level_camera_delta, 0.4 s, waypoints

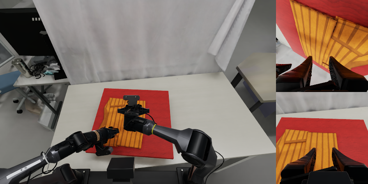R -37 663 426, 3 67 74, 100 -1 -3, 34. L -149 699 296, 45 74 50, -87 50 4, 35. Camera 889, -2 78 63, 100 3 0

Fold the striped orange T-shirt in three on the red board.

R652501451484487499502 L458525573501488541501
